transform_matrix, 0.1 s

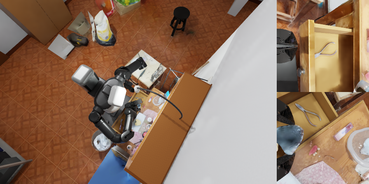R 230 124 156, 26 35 -90, 78 -63 -2, 69. L 68 268 73, 63 -6 -77, -9 -100 0, 0. Camera 394 -177 1705, -16 28 -95, 87 49 0
right matrix: 0.570 0.779 0.261 0.230 0.694 -0.626 0.355 0.124 0.440 -0.021 -0.898 0.156; gripper: 0.069
left matrix: 0.770 -0.095 0.631 0.068 -0.073 -0.996 -0.060 0.268 0.634 0.000 -0.774 0.073; gripper: 0.000

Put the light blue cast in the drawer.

right matrix: 0.725 0.664 0.182 0.198 0.606 -0.741 0.290 0.139 0.327 -0.100 -0.940 0.128; gripper: 0.047
left matrix: 0.769 -0.095 0.632 0.068 -0.074 -0.995 -0.060 0.268 0.634 -0.001 -0.773 0.073
